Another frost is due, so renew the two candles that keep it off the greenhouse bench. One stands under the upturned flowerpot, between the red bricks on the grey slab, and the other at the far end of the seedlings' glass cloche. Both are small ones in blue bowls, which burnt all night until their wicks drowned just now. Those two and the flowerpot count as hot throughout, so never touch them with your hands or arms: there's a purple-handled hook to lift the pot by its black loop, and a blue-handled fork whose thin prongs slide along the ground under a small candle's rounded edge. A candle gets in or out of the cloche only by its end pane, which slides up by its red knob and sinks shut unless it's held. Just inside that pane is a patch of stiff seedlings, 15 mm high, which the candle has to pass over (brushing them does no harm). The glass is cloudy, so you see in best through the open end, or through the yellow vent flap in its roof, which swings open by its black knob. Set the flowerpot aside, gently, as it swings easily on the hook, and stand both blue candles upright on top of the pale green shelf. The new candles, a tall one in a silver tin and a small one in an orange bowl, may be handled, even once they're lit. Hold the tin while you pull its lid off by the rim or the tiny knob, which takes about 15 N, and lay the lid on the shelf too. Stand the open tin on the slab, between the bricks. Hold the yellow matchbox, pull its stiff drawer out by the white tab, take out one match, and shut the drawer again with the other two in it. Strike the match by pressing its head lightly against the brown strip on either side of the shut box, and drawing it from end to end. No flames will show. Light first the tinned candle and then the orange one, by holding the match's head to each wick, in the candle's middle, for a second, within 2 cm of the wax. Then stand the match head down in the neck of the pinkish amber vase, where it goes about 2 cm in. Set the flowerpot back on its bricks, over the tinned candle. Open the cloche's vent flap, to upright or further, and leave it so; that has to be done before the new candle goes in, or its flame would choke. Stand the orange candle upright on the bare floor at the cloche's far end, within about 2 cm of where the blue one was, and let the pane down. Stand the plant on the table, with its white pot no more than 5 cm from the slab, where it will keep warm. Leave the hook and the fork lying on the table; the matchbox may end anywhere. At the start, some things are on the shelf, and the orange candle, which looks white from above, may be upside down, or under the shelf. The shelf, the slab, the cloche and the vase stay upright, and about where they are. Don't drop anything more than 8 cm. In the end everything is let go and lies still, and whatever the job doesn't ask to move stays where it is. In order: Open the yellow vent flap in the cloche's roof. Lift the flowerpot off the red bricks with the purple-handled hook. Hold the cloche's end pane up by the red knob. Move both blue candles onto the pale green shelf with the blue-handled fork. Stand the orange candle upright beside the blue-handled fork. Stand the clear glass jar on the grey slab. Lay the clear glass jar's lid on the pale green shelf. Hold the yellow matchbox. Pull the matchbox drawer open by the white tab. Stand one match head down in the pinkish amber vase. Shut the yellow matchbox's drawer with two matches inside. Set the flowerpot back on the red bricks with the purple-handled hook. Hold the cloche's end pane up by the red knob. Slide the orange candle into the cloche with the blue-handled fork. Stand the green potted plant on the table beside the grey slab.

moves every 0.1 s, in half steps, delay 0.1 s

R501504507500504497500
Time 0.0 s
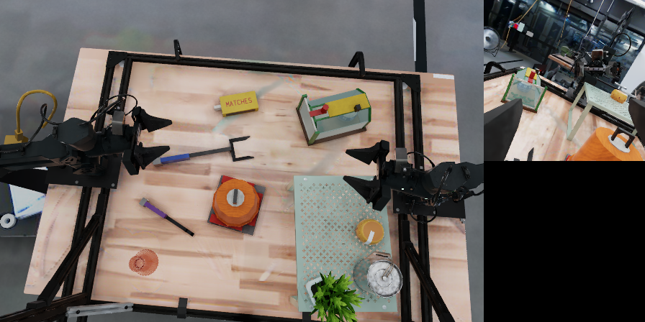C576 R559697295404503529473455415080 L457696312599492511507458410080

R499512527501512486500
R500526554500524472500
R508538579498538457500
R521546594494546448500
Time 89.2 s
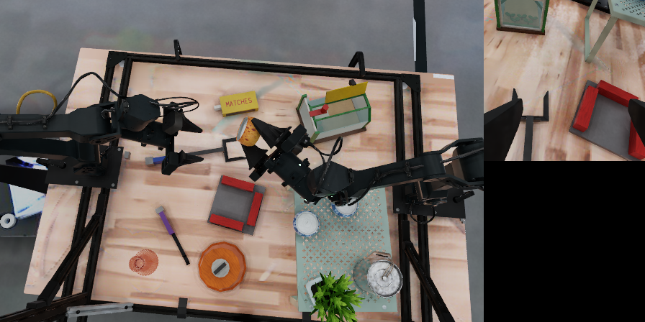C576 R501673309426484566539411523062 L479701309589544491503473404079

L560348494490514446500
L540372495494514455500
L525402495499512467500
L513440497499508480500
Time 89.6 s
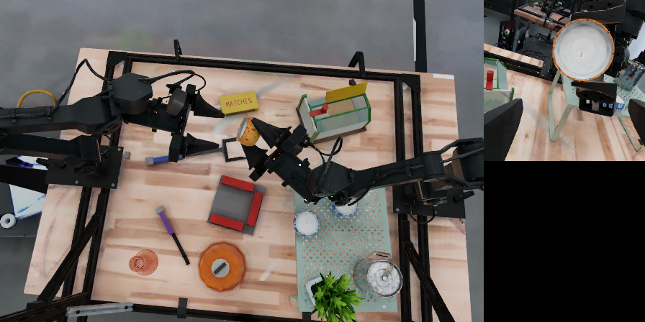C576 R501673309426484566539411523062 L488675308597512480485469406079

L506478498499502493500
hold
hold
hold
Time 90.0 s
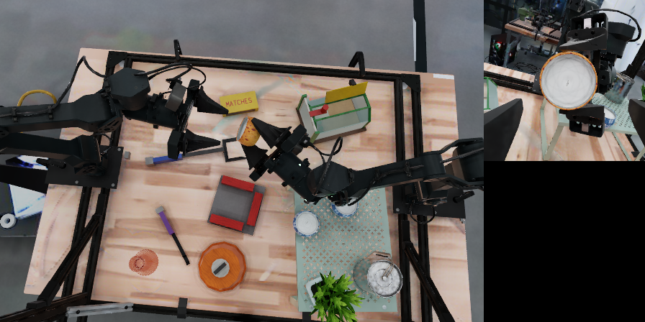C576 R501673309426484566539411523062 L489672308597509479482469407079

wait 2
L518500500
L537504495502498499500
L543504493
L540504495
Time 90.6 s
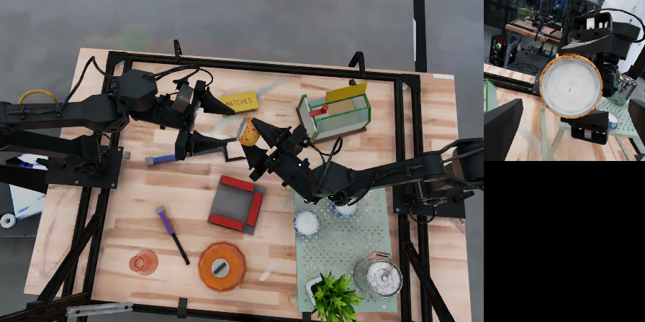C576 R501673309426484566539411523062 L495673307598509480484470406079

L524502498
L520502496
L522500495
L523504497
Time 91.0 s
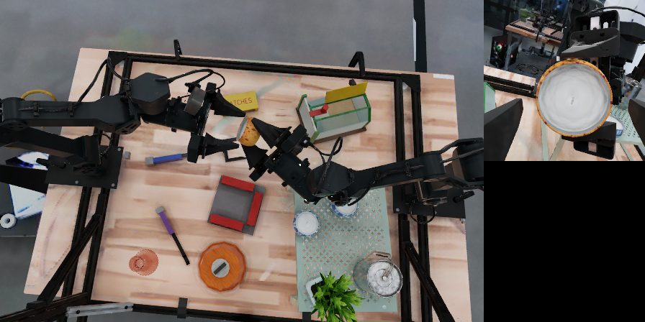C576 R501673309426484566539411523062 L500674306597509480483470406079

L513500500
L510500500
L510500500
L512500498
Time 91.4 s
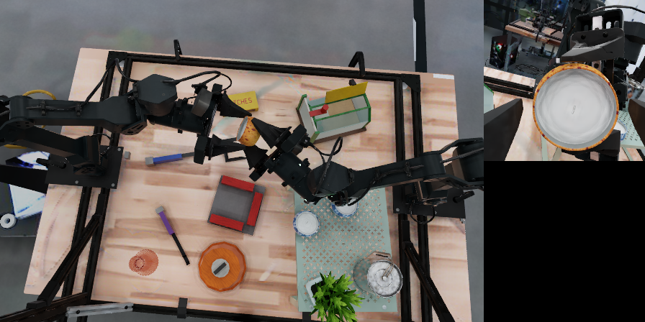C576 R501673309426484566539411523062 L502674306598509480483470406079

L512500498
L510500500
L509500498
L506500498
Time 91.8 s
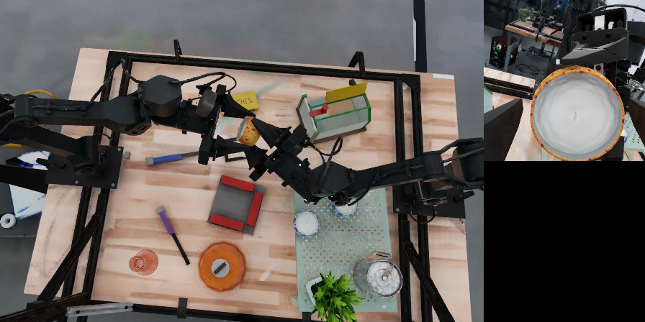C576 R501673309426484566539411523062 L504674305598509480483470406079

L504500499
hold
hold
hold
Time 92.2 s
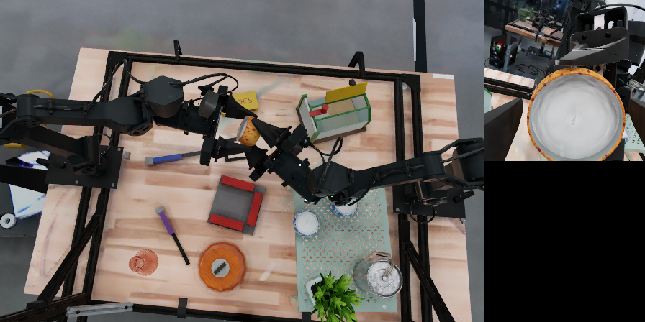C576 R501673309426484566539411523062 L505674305597509480483470406079

hold
L501500502500498500470
L500500500500498500470
L500500500500500500481
L500500500500500500489
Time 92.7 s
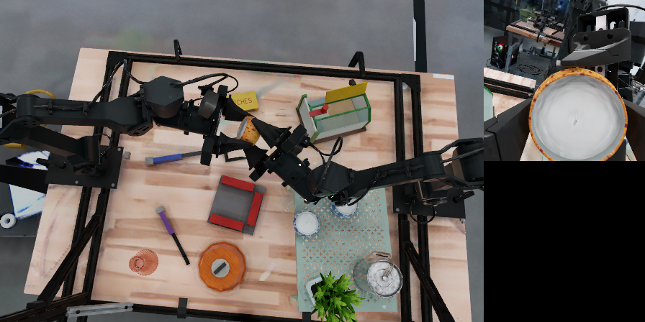C576 R501673309426484566539411523062 L505674305598509481484470406061

L500498500500500500489
L500500500500500500489
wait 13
R500500497501500502519
R500502500500500500519
R500502500500500500515
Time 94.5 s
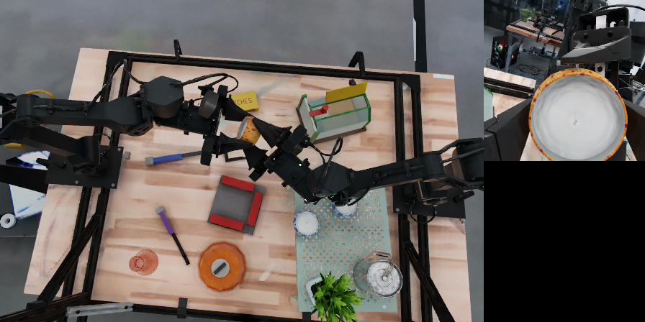C576 R501673309426484566540411522078 L505674305598509481484470406062

hold
hold
hold
hold
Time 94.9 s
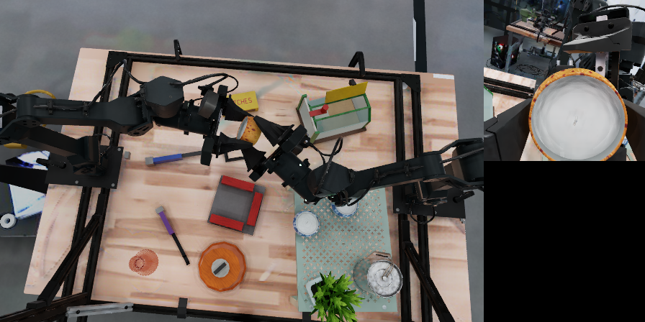C576 R501673309426484566539411522079 L505674305598509481484470406062

R506500492
R511504488
R513504487
R514504489
R512504490
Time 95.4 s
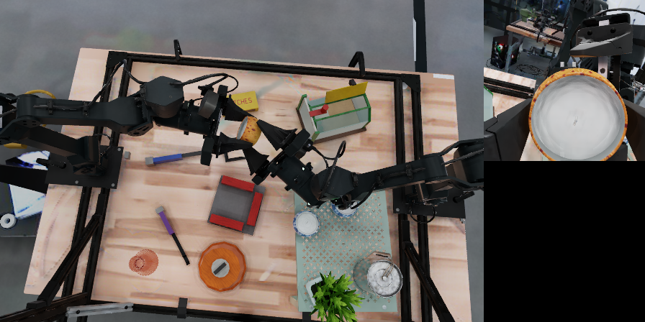C576 R503674307426484566539411522079 L505674305598509481484470406062

R511502491
R508500494
R508500494
R508502494
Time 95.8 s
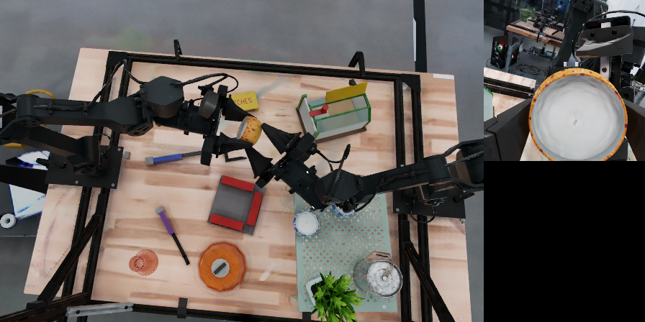C576 R505674305426484566539411522079 L505674305598509481484470406062

R508502494
R508502494
R508502494
R508502494
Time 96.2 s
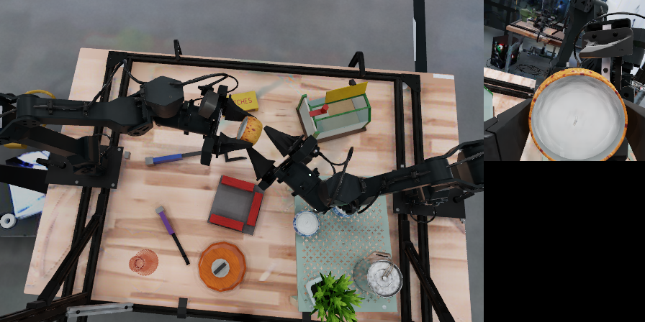C576 R506675304426484566539411522079 L505674305598509481484470406062

R506502495
R506504495
R508502494
R508502494
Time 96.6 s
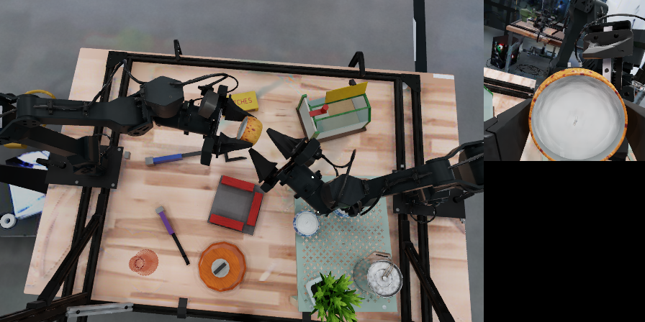C576 R508675303426484566539411522079 L505674305598509481484470406062

R506502495
R506502495
R503500497
hold
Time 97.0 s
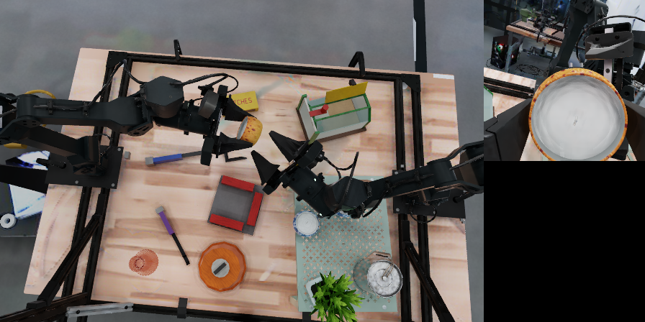C576 R509675302426484566540411522079 L505674305598509481484470406062

hold
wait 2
R500500497500498497500
R499496493505496493500
R499492486511494488500
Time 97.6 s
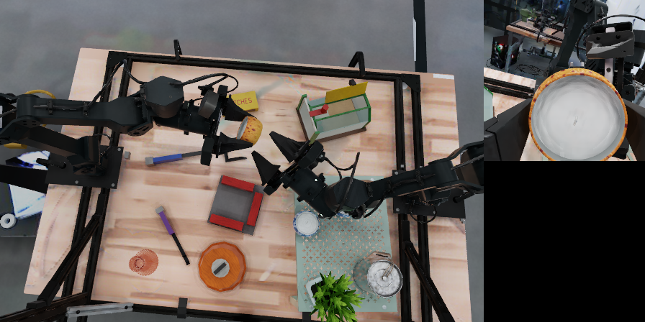C576 R509675301426484565538410522079 L505674305598509481484470406062

R498490476519490482500
R498488466524486475500
R498486460528482471500
R500486453534478469500
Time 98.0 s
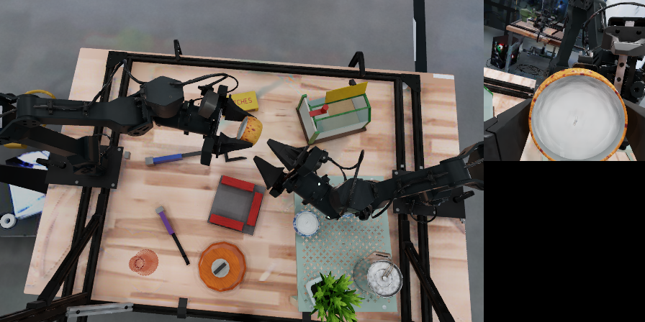C576 R508672295418487555522403510079 L505674305598509481484470406062

R504488445540476467500
R510488440545472466500
R516492435549468465500
R524496431553466467500
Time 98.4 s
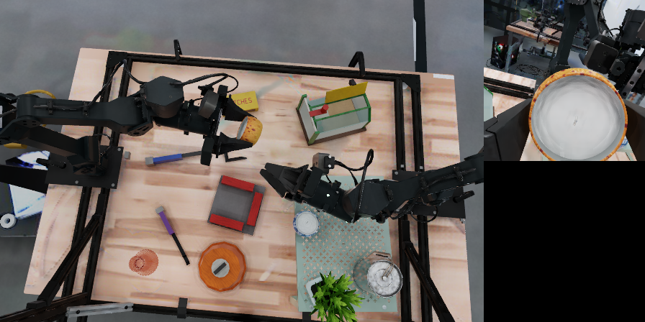C576 R509670285408493538502401487079 L505674305598509481484470406062

R531500431556464467500
R541506430559460467500
R551510430561456470500
R561512429561454476500
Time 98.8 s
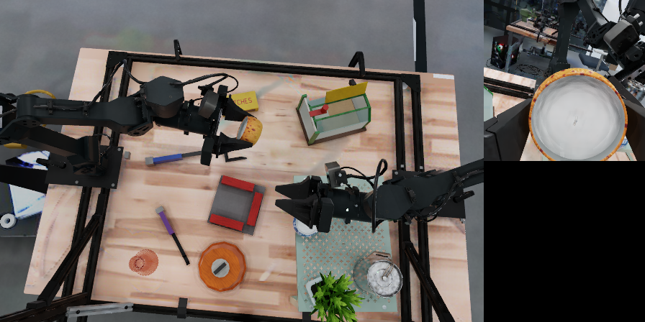C576 R517670269401508507490418444079 L505674305598509481484470406062

R571518432560450479500
R577522436558448483500
R585526440557448484500
R590528446554446490500
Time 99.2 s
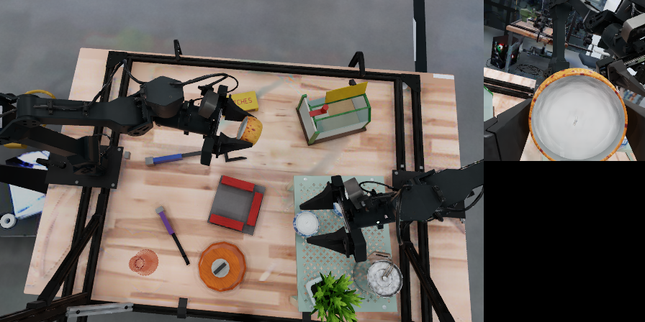C576 R532673256405523477508448415079 L505674305598509481484470406062

R597530454549446493500
R599532460546446496500
R600530464543446498500
R598530471537448501500
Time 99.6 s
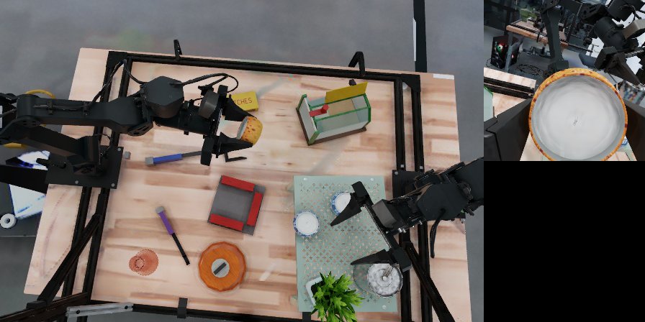C576 R552679247420537454540476411079 L505674305598509481484470406062

R595528477531450503500
R590528483528454503500
R582526487524458504500
R575520490518462503500
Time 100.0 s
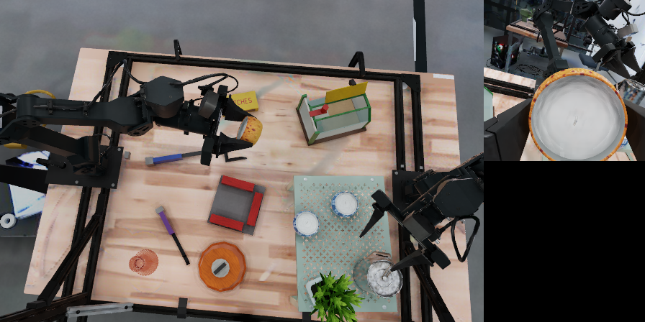C576 R570684244437547438567493426079 L505674305598509481484470406062

R563518495514468504500
R551514496511474504500
R536512499508482504500
R523506499504490502500
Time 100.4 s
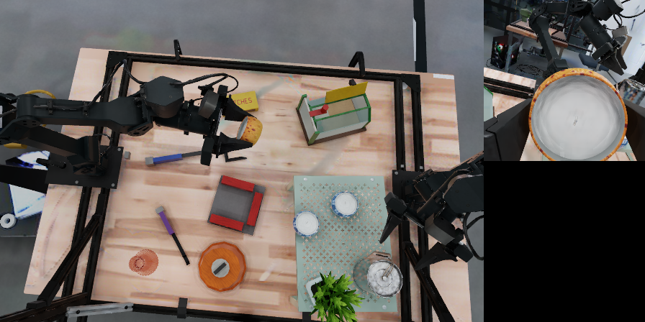C576 R579686243447550432579500439079 L505674305598509481484470406062

R510502500
hold
hold
hold
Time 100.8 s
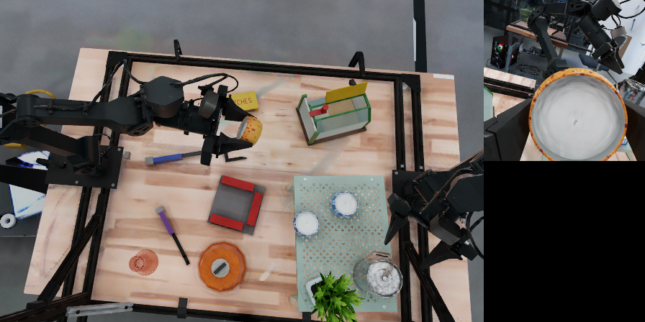C576 R582687243449550430581502442079 L505674305598509481484470406062

hold
R496512495
R492522491
R491526486
R490524488
R494516492
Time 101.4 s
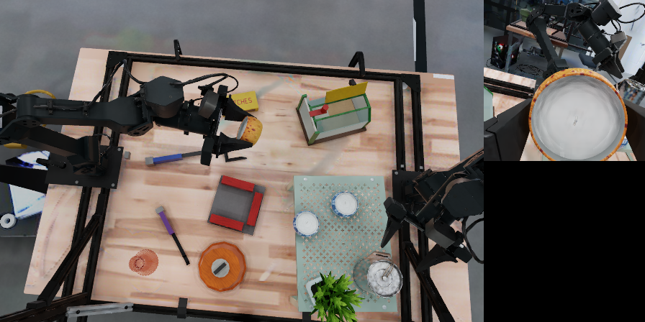C576 R580691241448549430581502441079 L505674305598509481484470406062

R492516491
R491518486
R489522483
R487520485
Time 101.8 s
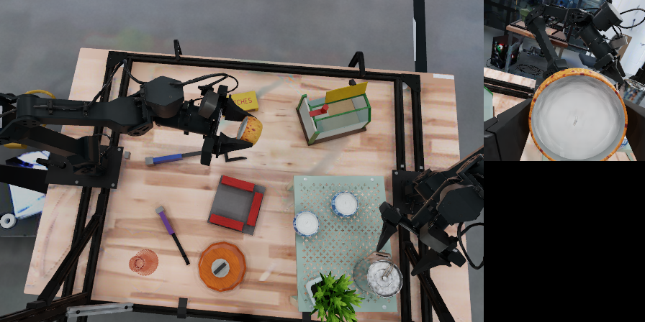C576 R579693239448549430581502442079 L505674305598509481484470406062

R489518486
R490516488
R495512491
R495510491
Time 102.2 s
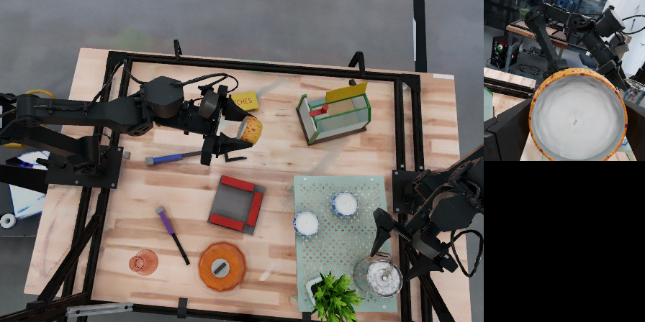C576 R577697236449549430581502442079 L505674305598509481484470406062

R492510491
R491510489
R491508489
R492508491
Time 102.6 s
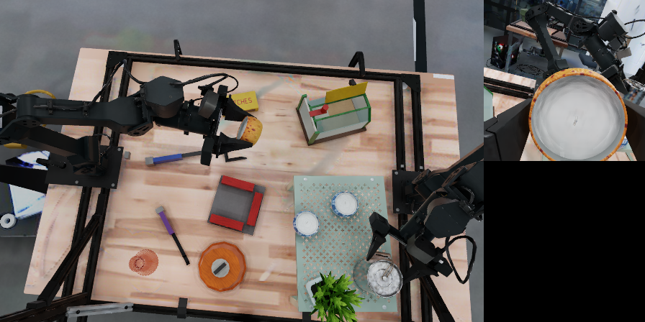C576 R575699234449550430581502442079 L505674305598509481484470406062

R494506492
R495506494
R495504494
R496504495
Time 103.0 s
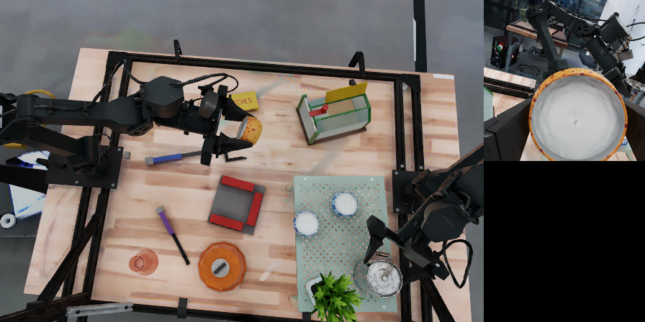C576 R574700232449550430581502442079 L505674305598509481484470406062

R498506494
R495504494
R495506494
R495506494
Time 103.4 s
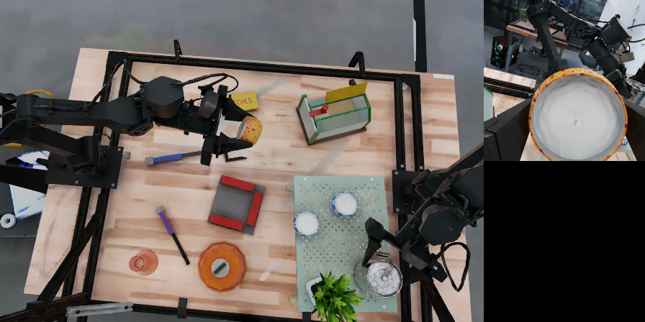C576 R573701231449550430581502442079 L505674305598509481484470406062

R495506494
R496504493
R496504493
R495504494
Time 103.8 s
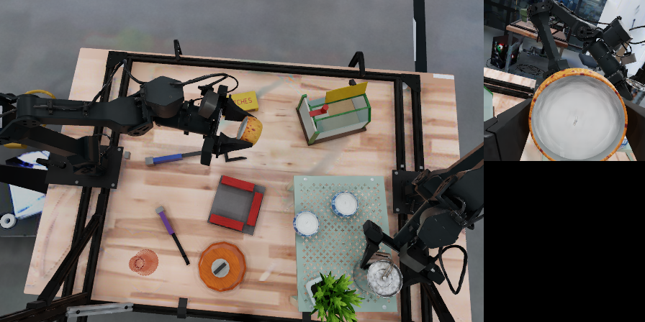C576 R573702230449550430581502442079 L505674305598509481484470406062

R497504497
hold
hold
hold
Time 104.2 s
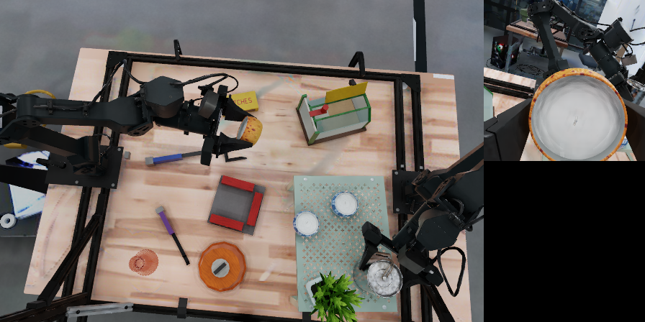C576 R572702229449551430581502442079 L505674305598509481484470406062

hold
L503518503502498509490
L506536508504498517490
L507558515507498528490
L510570518508496532490
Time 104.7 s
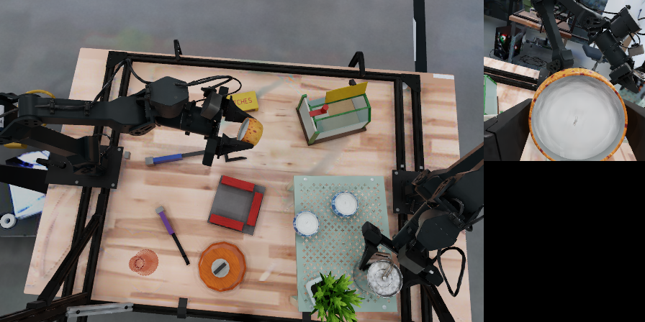C576 R572703229449551430581502442079 L506680307596520482488471405062

L505548512505498522490
L506550511505498525490
L507558515507496531490
L506548513506496523490
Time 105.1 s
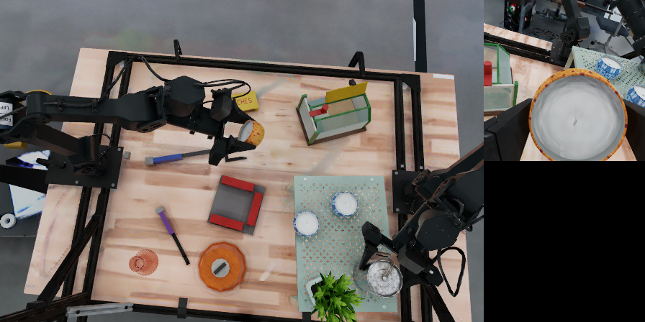C576 R572703229449551430581502442079 L507692309590540484495473404062

L506550513506496523490
L508560516507496528490
L505550512506498523490
L506550513506498523490
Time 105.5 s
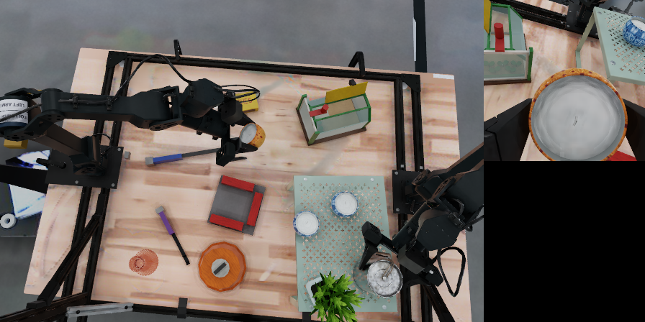C576 R572703229449551430581502442079 L507703312583555489502478402062

L508560516507498531490
L505548512506498523490
L504548515506496523490
L508560516506496529490
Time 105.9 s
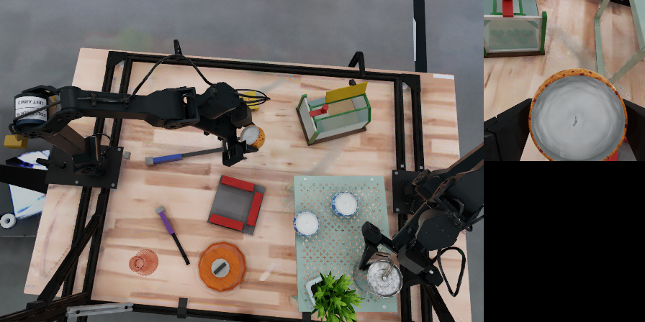C576 R572703229449551430581502442079 L508711314574567492505482402062

L506548511505498525490
L505550512506498523490
L507558515507496528490
L505548512506496523490
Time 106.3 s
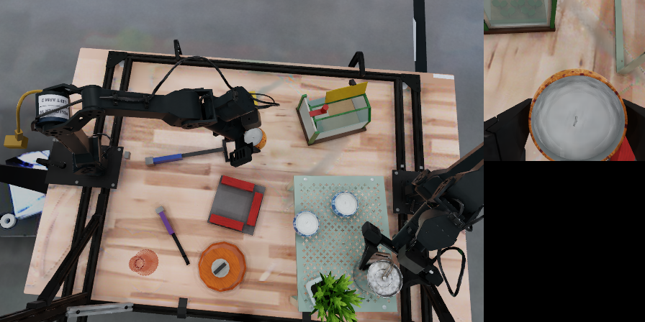C576 R572703229449551430581502442079 L509722317560580496510487401062

L503550513508496525490
L507560515507498531490
L503548513505498525490
L502546512505498522490
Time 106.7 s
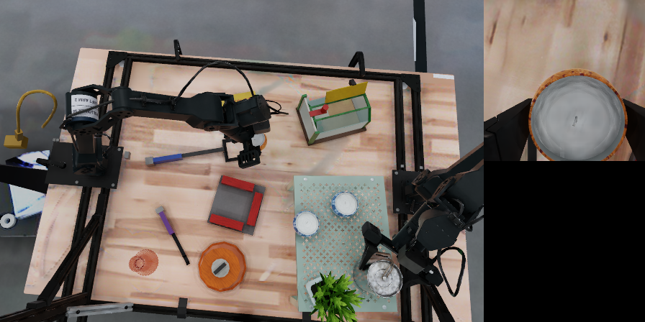C576 R572703229449551430581502442079 L510733319544590501514495401062

L506548513505498522490
L506548513506498523490
L502538509504498515490
L503532503502498506490
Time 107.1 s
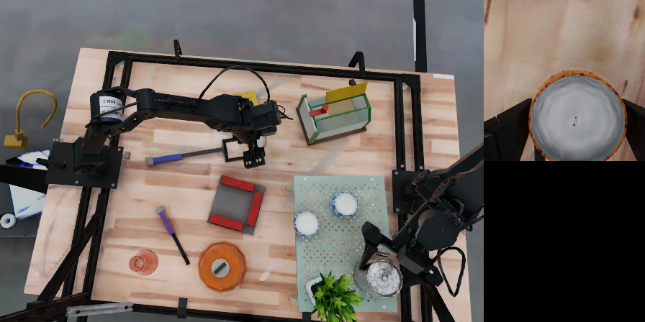C576 R572703229449551430581502442079 L510743322529595505515500401062

L501528502
L503522503
L501516502500500503490
L500512500
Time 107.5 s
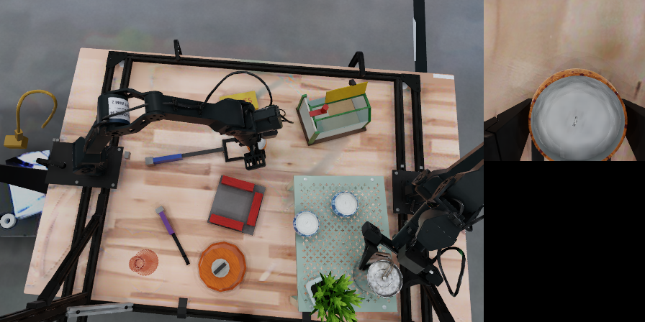C576 R572703229449551430581502442079 L511747322529596505516501401062

L500510500
L500510500
L500512500
L500510500
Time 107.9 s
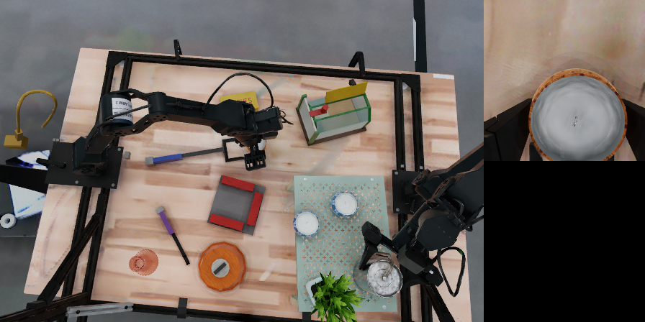C576 R572703229449551430581502442079 L511749322528596505516501401062

L500510500
L500506500
hold
hold
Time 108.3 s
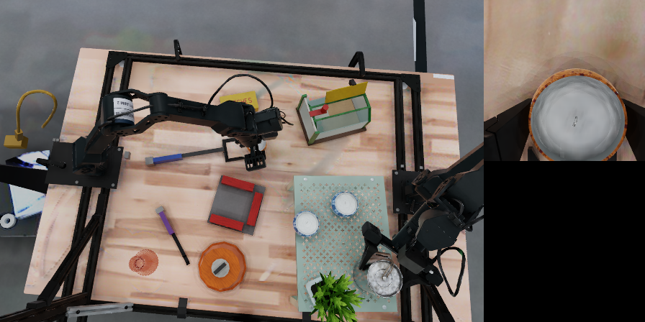C576 R572703229449551430581502442079 L511750322528596505516501401062

hold
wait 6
R500500500497500500482 L500502500500500500519
R500502500499500498482 L500500500500500500519
R498500501500500500488 L500500500500500500515
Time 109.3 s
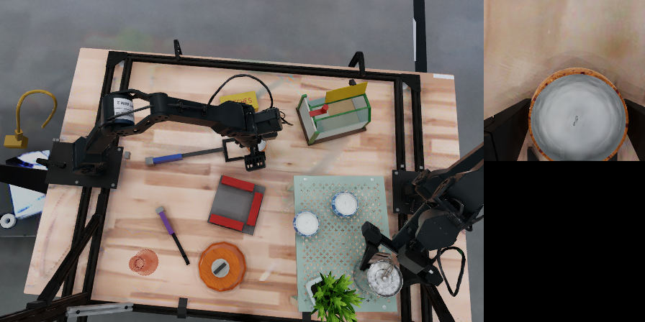C576 R572703230449550430581501441075 L510751322527596505516501401077

R500498500500500500487 L503496500
R500500500500500500487 L503496500
hold
hold
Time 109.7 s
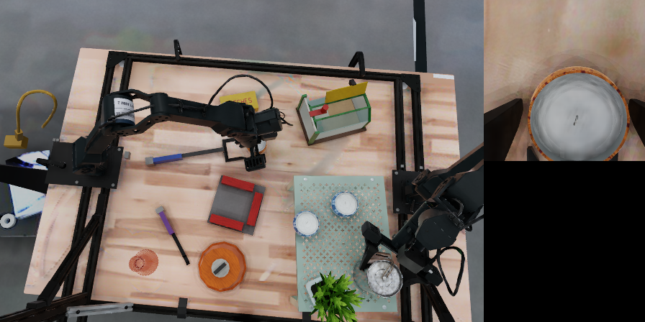C576 R572703230449550430581501441075 L510751322528596505516501401079

R502492499 L497488500
R500484500 L493478498
R500478500 L493470498
R498476501 L493472498
R500478510 L492474499
